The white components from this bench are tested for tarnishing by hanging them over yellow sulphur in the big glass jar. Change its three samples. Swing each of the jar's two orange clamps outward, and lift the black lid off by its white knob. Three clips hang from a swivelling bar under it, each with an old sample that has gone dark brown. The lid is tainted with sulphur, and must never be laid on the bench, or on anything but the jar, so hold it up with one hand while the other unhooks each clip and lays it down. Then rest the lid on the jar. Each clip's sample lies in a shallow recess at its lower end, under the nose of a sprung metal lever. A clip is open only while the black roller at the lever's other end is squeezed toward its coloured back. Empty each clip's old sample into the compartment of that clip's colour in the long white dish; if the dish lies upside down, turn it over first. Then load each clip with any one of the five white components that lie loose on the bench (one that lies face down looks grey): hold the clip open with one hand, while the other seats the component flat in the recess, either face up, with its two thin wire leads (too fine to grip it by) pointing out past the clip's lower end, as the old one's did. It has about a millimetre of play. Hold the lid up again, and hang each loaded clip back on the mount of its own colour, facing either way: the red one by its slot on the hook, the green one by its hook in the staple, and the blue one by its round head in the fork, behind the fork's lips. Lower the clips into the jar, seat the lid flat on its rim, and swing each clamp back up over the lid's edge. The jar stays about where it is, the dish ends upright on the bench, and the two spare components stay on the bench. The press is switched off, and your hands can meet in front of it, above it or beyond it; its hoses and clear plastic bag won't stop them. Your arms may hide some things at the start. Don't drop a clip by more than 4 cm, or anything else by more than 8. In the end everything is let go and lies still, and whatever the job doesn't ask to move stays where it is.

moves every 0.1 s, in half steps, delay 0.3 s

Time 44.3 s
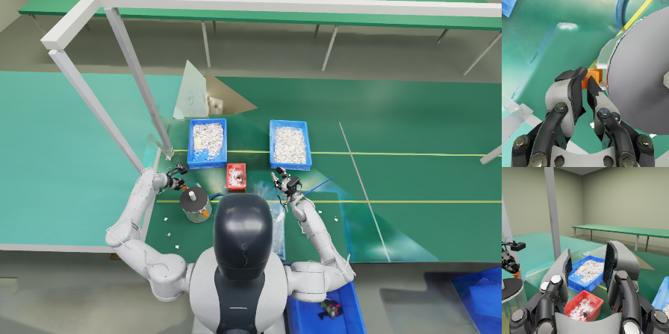C556 R538743408439459568574501567038e607777292 L409805414536587533568499426000e381738316

L495490510
L500480502
L504472498
L502470498
L504470500502500500516
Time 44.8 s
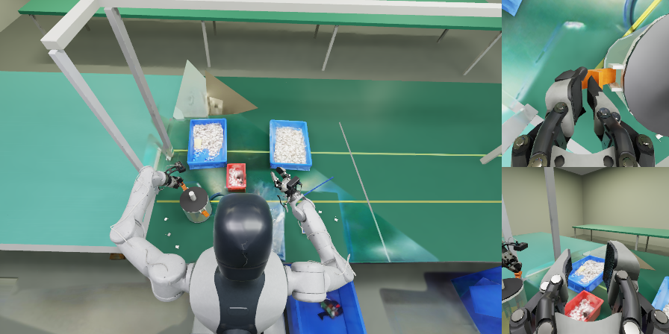C556 R538743408439459568574501567038e607777292 L407806417536587532568499426000e383739319

L504470500502500500516e492478497
L504470498500500500536e492478497
L502470496500502500525
L504472496500502500537
L504472496502500500525
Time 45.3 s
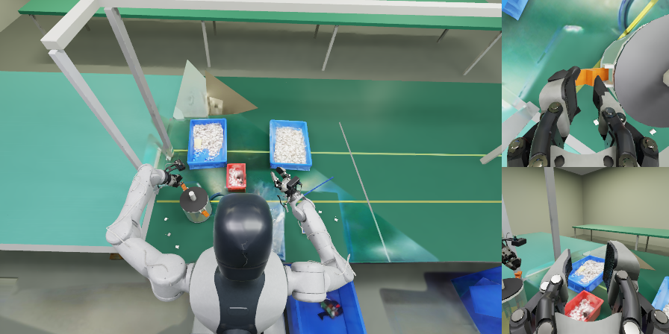C556 R538743408439459568574501567038e607777292 L408799416536587533568499427019e381736317

L502482500502500500515
L500492500
hold
hold
hold
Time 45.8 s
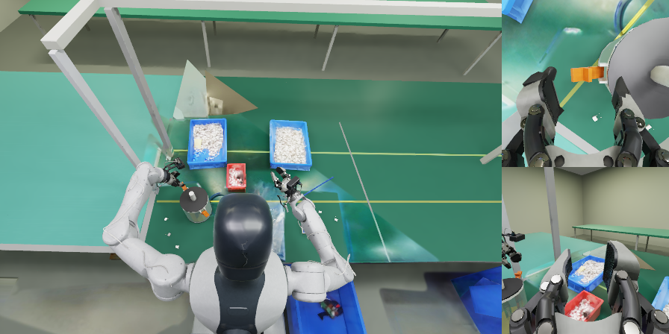C556 R538743408439459568574501567038e607777292 L408794415537587533567499426061e379733316

L507494491508496495500
L513492483513492491500
L511496471515492489500
L508500477509496491500
L508500477509496491500
L514494479513492489500
L513496471515492489500
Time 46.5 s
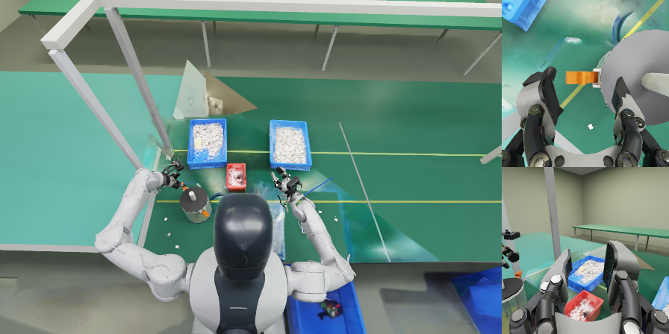C556 R538743408439459568574501567038e607777292 L410792413540581542571501430061e375732308

L510498477509496493500
L508500477509496493500
L512494479515492489500
L511498471515492489500
L510504475507496493500
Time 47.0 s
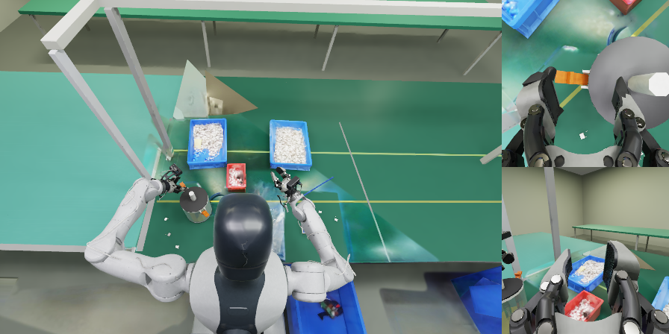C556 R538743408439459568574501567038e607777292 L414790408544572553575503434061e371730298

L510502477507496493500
L514494477515492489500
L513498471515492487500
L510506475507496491500
L510504477507496493500
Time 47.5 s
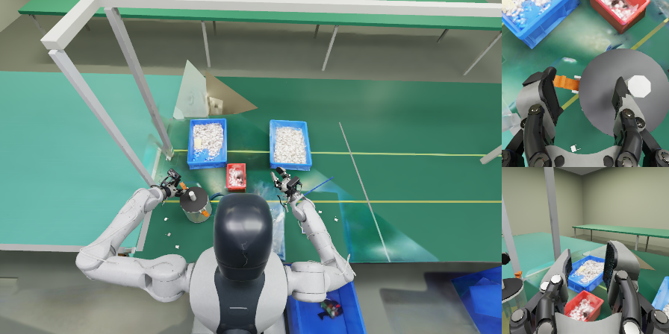C556 R538743408439459568574501567038e607777292 L416788404547560565579504439061e369726290

L514496477513492489500
L515498469515492489500
L510502475509496491500
L512502477509496491500
L512496477513492489500
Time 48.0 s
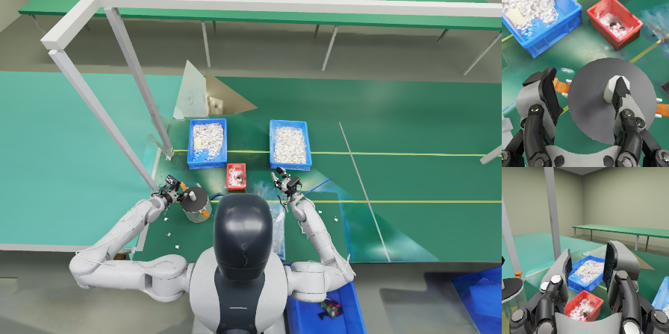C556 R538743408439459568574501567038e607777292 L419786399547547575584503445061e367722284

L517500470513492489500
L512502477507496491500
L514504479509496491500
L515502483513492489500
L518510478511494489500
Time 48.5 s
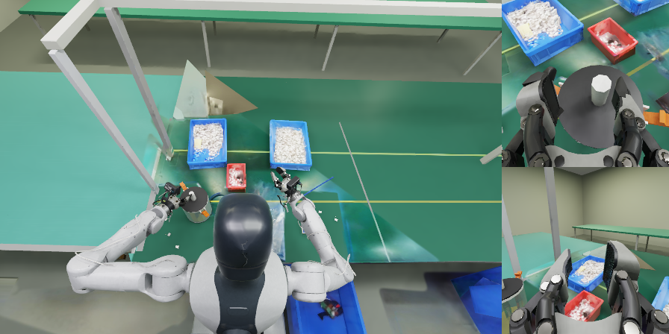C556 R538743408439459568574501567038e607777292 L422784394546534582587501450061e367720281

L515514489505498493500
L510518499
L507516505
L505516508
L505516506
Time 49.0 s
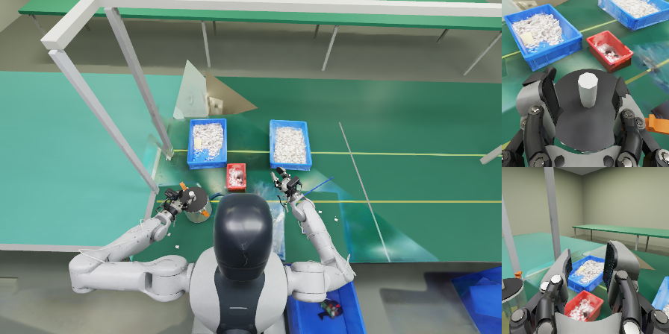C556 R538743408439459568574501567038e607777292 L425785391545523586589499454061e367721282

L503514506
L502512504
L502512504
L502512504
L502512504500498500500
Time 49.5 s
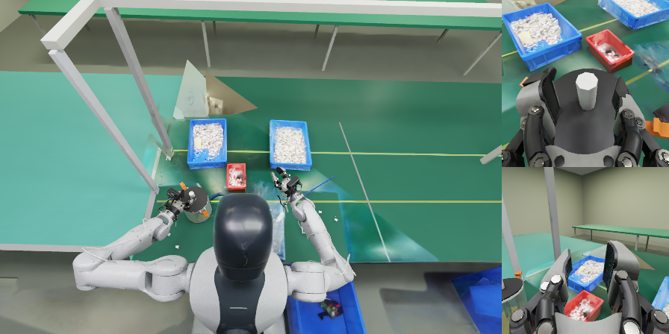C556 R538743408439459568574501567038e607777292 L427788392545523586589499454061e368725284

L502512504
L504512502
L502510504
L502510504
L502512504
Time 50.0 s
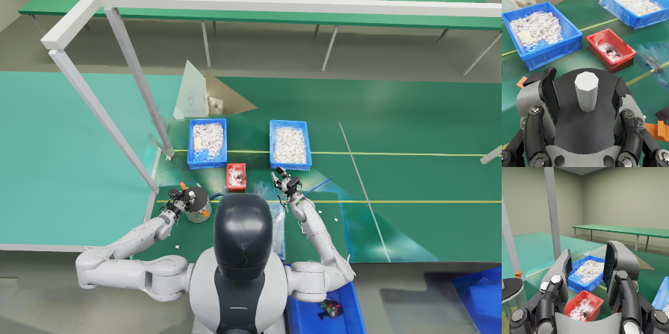C556 R538743408439459568574501567038e607777292 L427790394544523587589499455061e368727286

L502512504502500500500
L502510502
L502508500
L500504498
hold
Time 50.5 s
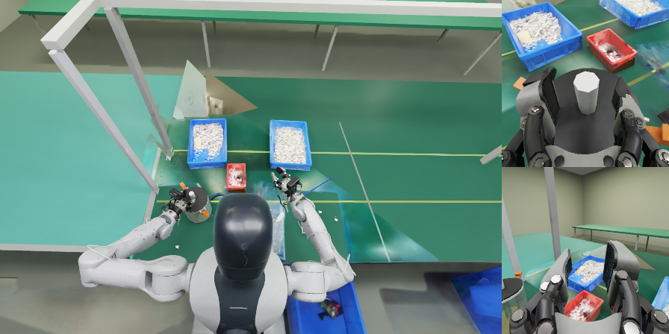C556 R538743408439459568574501567038e607777292 L428792395544522587589499455061e368729287

hold
L502506502
L503508506
L505508508
L503508508
L503506508
L503506508
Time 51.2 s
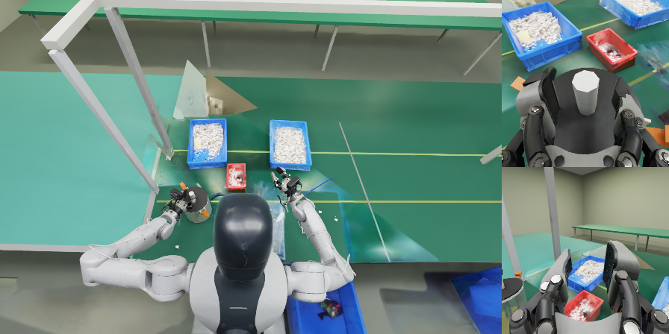C556 R538743408439459568574501567038e607777292 L429793395544522587589499455061e369730288

L505504510
L505506510
L505504510
L503504510
L503504510
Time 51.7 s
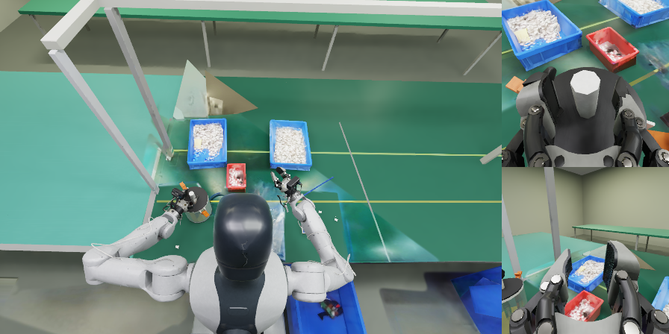C556 R538743408439459568574501567038e607777292 L429795397544522587589499455061e369732289

L503504510
L503502508
L502500504
hold
hold
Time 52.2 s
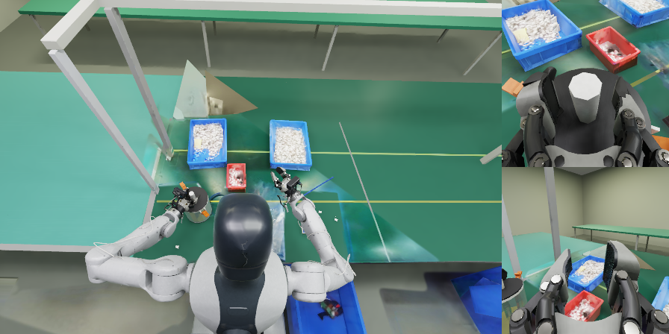C556 R538743408439459568574501567038e607777292 L430797399544522587589499455061e370734291

hold
L500498502500500498460
L500498502500500498460
L500498502500500500460
L500500502500500500471
L500498502500500500474
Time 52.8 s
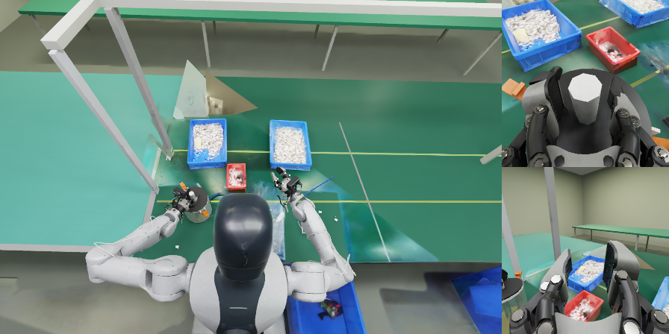C556 R538743408439459568574501567038e607777292 L430797399544522587589499455039e370735291

L500498500500500500474
L500498500500500500474
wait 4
L500496500
L500492500
L500484502
L500478502
L500470502
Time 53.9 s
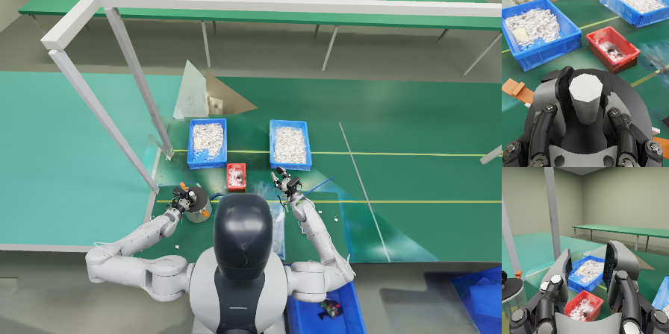C556 R538743408439459568574501567038e607777292 L430797399544523587589499455027e370734291

L500464504
L500462504
L500462504
L500462504
L500460504
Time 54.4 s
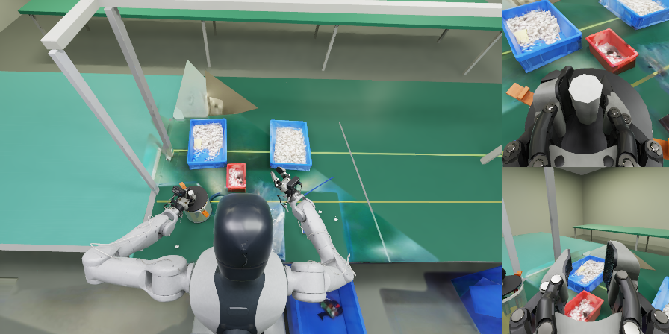C556 R538743408439459568574501567038e607777292 L430792399544524587589498455027e369731289

L500460504
L500468504
L500468502
L500466502
L498462504
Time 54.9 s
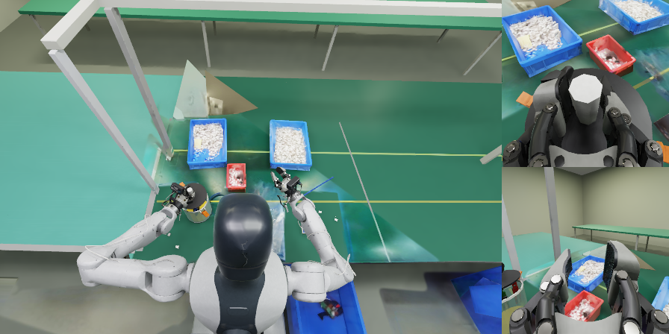C556 R538743408439459568574501567038e607777292 L430785399544523587589498455027e368727287

L500462504
L500462504
L500460504
L500460502
L500468502
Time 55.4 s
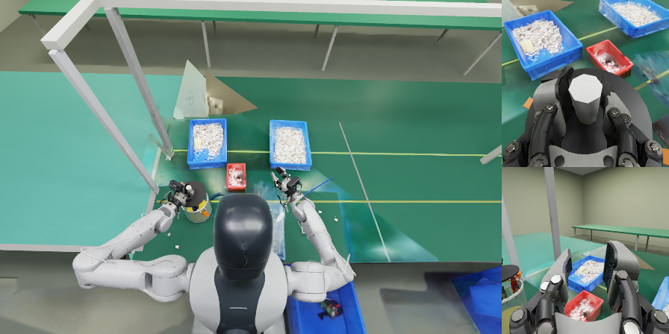C556 R538743408439459568574501567038e607777292 L430778399544524587589498455027e368724285

L500470502
L500466504
L500460504
L500460504
L498462502
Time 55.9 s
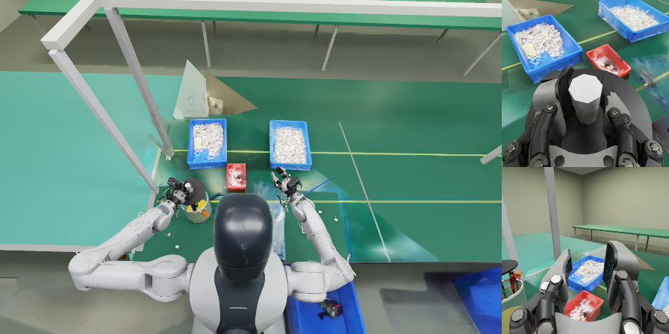C556 R538743408439459568574501567038e607777292 L430772399544524587589498455027e367721283

L498462502
L500460502
L500468504
L500468504
L500466502
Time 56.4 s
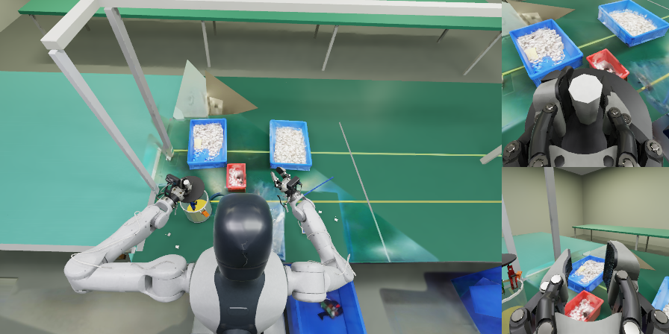C556 R538743408439459568574501567038e607777292 L430764399544524587589498455027e367718281

L500460502
L500464502
L500466504
L502466504
L504466504502502500490
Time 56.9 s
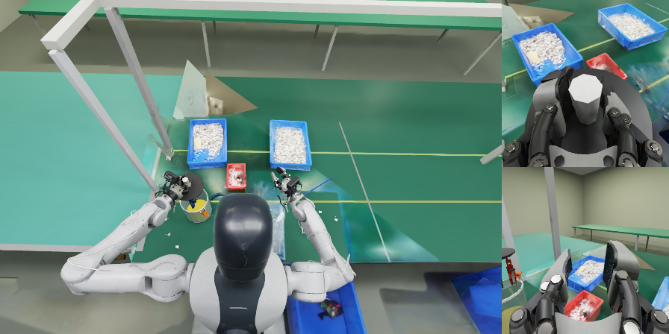C556 R538743408439459568574501567038e607777292 L430757399544523587589498455027e367716279

L506468503
L506468503504502500490
L508468503
L510470505502504500490
L511470507
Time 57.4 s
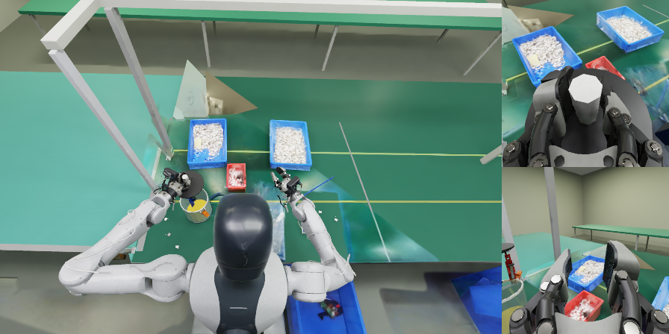C556 R538743408439459568574501567038e607777292 L431751400545524586589498454027e367715278

L513470507504504500490
L515474507
L517476509502504500490
L519476508502506500490
L521474508504506498490
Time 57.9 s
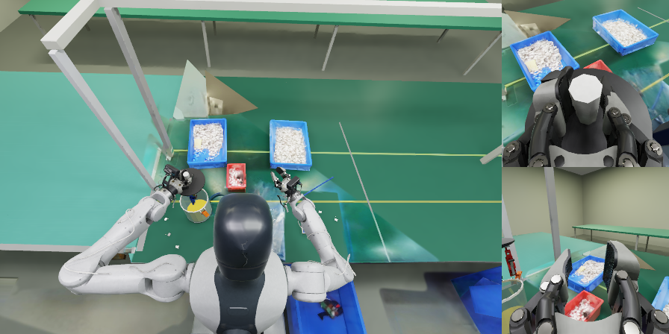C556 R538743408439459568574501567038e607777292 L434746400548523585587499451027e367715278

L519478508502506498490
L523480510502506500490
L523478512502506500490
L527476510504506500490
L525476510504506498490
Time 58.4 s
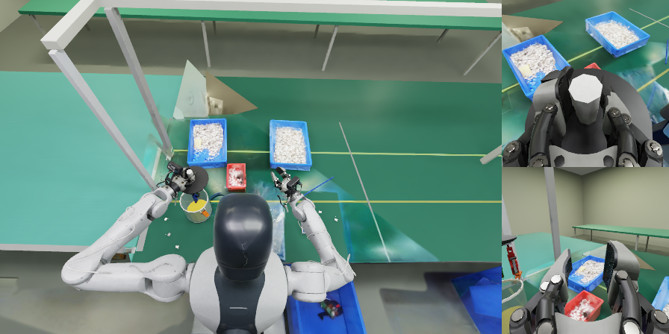C556 R538743408439459568574501567038e607777292 L439743401552524582585498447027e367717281

L527478510502508498490
L525478510502508500490
L525476512504506500490
L519480508
L519482508502506500490
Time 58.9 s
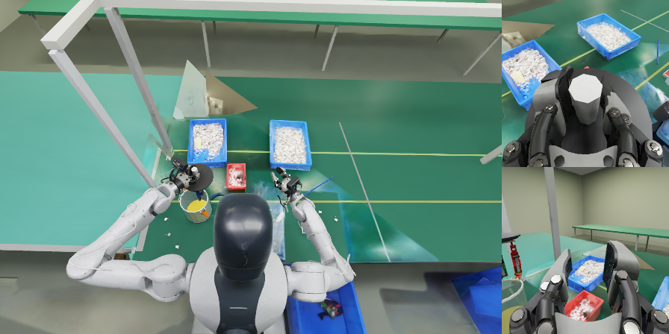C556 R538743408439459568574501567038e607777292 L446739403557524579581498442027e368720286

L523482508502508500490
L525476512504506498490
L525478510502506498490
L525478510502508500490
L527478510502508500490
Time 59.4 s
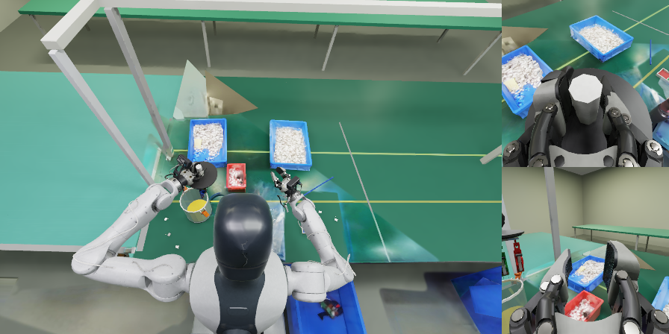C556 R538743408439459568574501567038e607777292 L451737404561523576578498437027e368723291

L527476510504506498490
L521480508
L519482508502504500490
L521480510502506500490
L525476510502508498490
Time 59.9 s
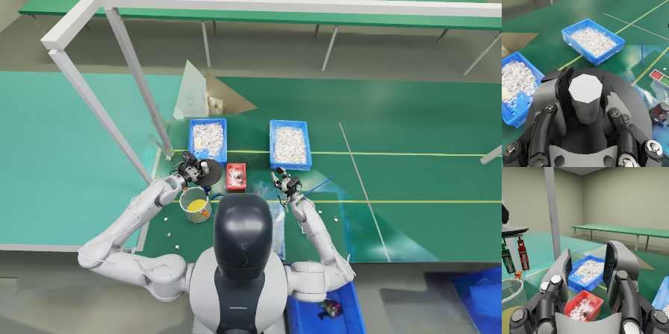C556 R538743408439459568574501567038e607777292 L458733406566523572574498433027e370726297

L525478510502508498490
L527478510502506498490
L527476510504506500490
L527476510504506500490
L519480508502506498490
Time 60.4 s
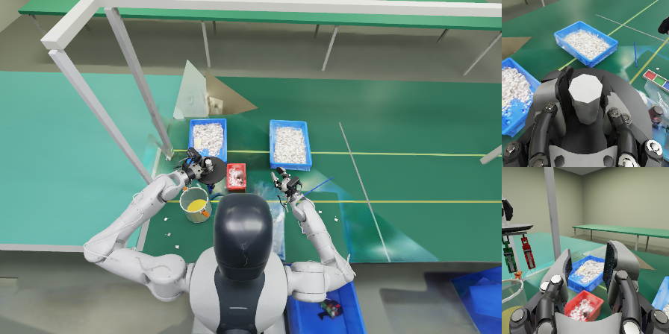C556 R538743408439459568574501567038e607777292 L464731408570523568570498428027e372728302

L519480508502506498490
L521480510502506498490
L527478510502506498490
L527478510502506500490
L527478508502506500490
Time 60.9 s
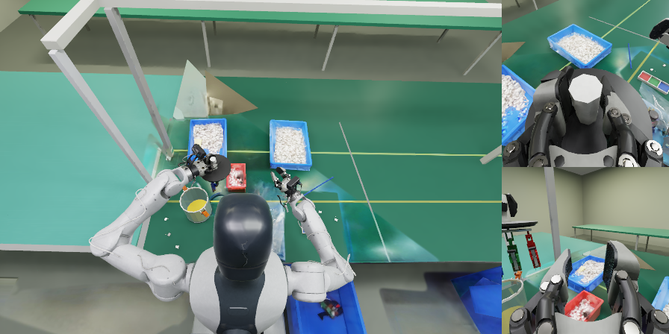C556 R538743408439459568574501567038e607777292 L470728409574523564566498425027e375729308

L525478508502508498490
L527480510502508498490
L519484508
L521484506502504500490
L523484508502506500490
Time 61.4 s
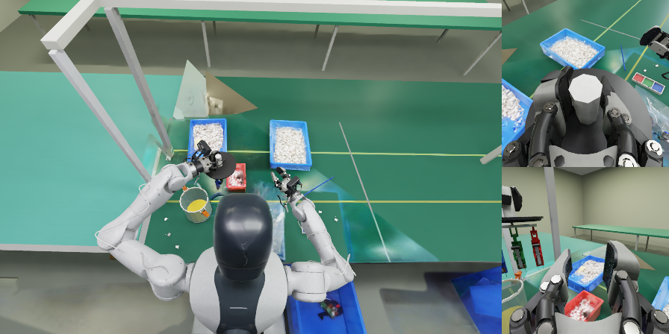C556 R538743408439459568574501567038e607777292 L476724411577523559561498421027e378730314

L527480510502508498490
L527480510500508498490
L527480510500506498490
L527480508502506498490
L527482508502508498490
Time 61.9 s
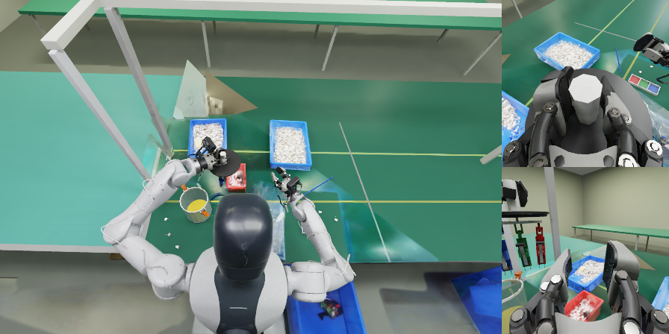C556 R538743408439459568574501567038e607777292 L482722412581523555556499417027e382731320

L521484506
L521484508500504500490
L523482508500506500490
L527480508502508498490
L527480508502506498490
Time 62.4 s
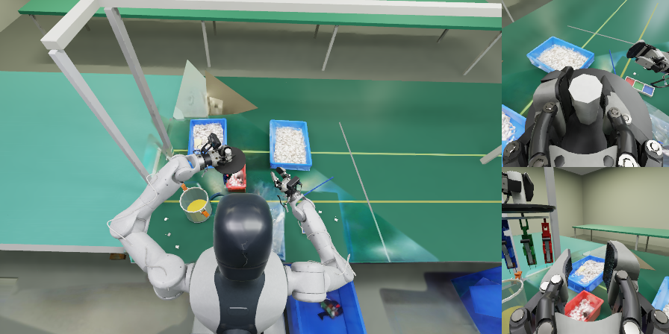C556 R538743408439459568574501567038e607777292 L488719414583523550552498414027e386731325

L527482510502506498490
L527480508502508498490
L527480510500508500490
L521484506
L521482506502504498490
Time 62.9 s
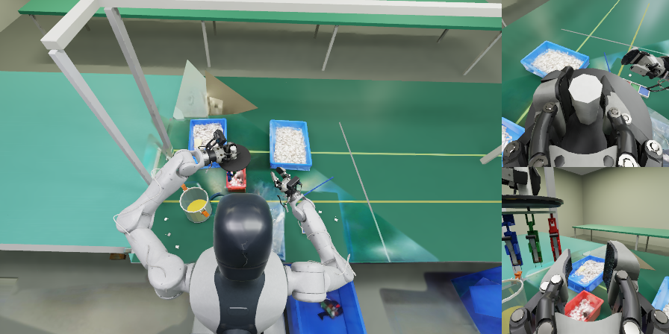C556 R538743408439459568574501567038e607777292 L495716415586522545546499411027e391730330

L525484508500506498490
L529482508500508498490
L527478508502508498490
L527480508502506498490
L527480510500506498490
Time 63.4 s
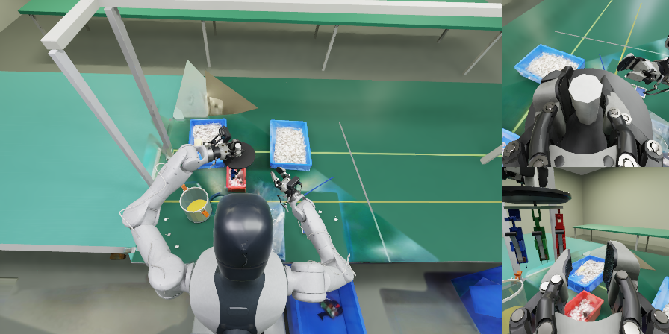C556 R538743408439459568574501567038e607777292 L500713417589523540541499409027e397728335

L527482508500506498490
L521482506500504498490
L518486504500506500490
L518486504
L519484506502504498490
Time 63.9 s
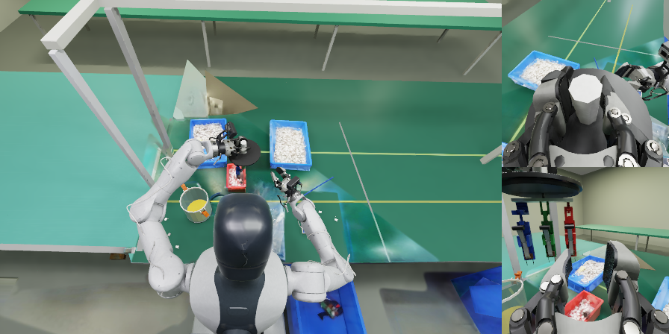C556 R538743408439459568574501567038e607777292 L507710418591522535536498407027e403726340

L516486505
L515488507500504498490
L514486505
L512486503
L510488503502502498490
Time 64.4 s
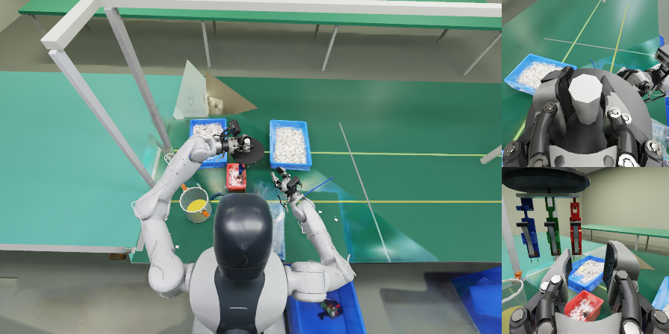C556 R538743408439459568574501567038e607777292 L511708419592523531532499405027e407724342

L510490503502504498490
L510490503
L510488503
L510488503500502498490
L506492501
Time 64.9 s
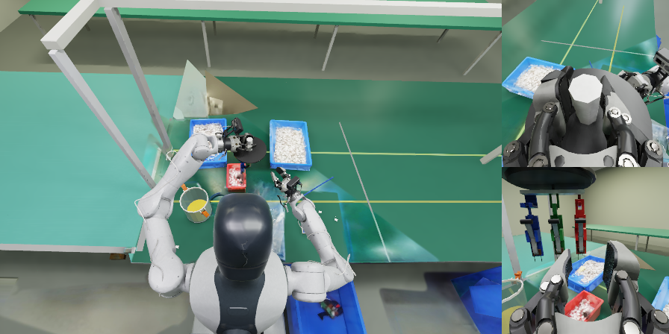C556 R538743408439459568574501567038e607777292 L513707420593522529530499405027e410723344

L506492501
L508490503500502500490
L510490503
L510488501500504498490
L508490501
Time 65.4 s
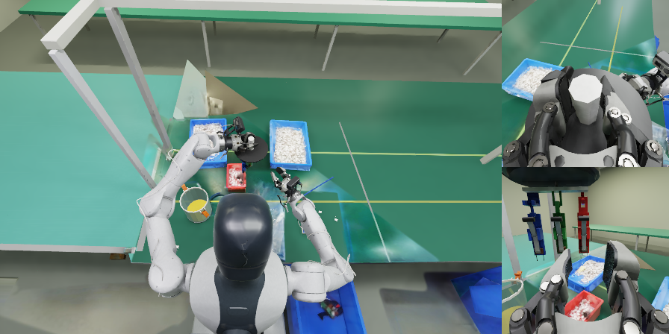C556 R538743408439459568574501567038e607777292 L515706420593522528529499404027e413722344

L508490503
L506492501
L504494500
L500494500
L500494502
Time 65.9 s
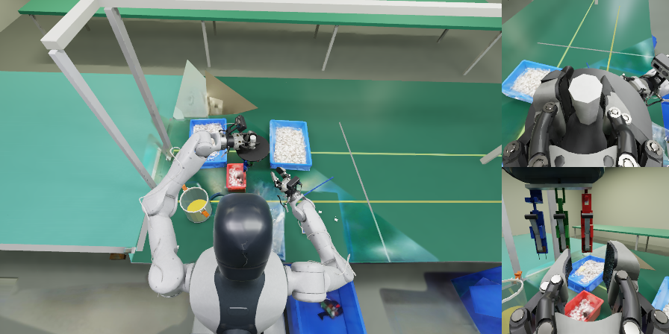C556 R538743408439459568574501567038e607777292 L517705421594522526527498404027e415721345

L500494502
L502494500
L502496498
L502496498
L502496500
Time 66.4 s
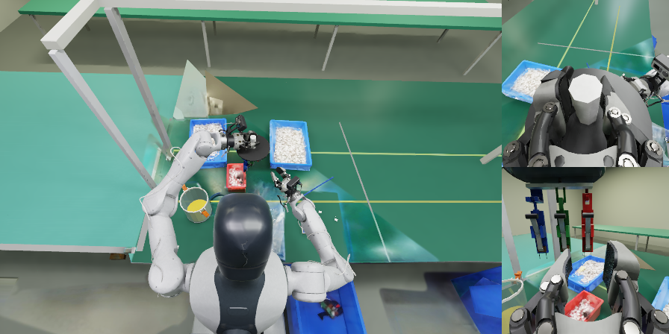C556 R538743408439459568574501567038e607777292 L517704421594522526527498404027e415721346

L500496500
L500496500
L500496500
L500496500
L500496500
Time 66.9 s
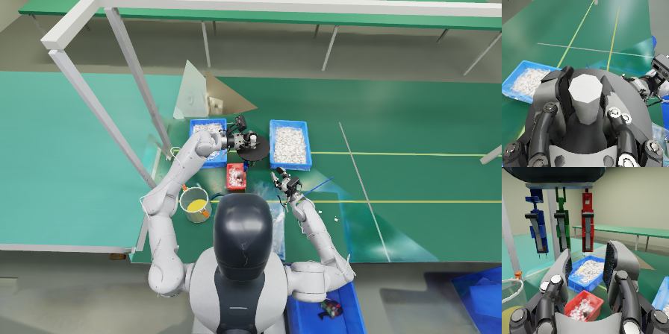C556 R538743408439459568574501567038e607777292 L517704421594522526527498404027e415721346

hold
hold
hold
hold
hold
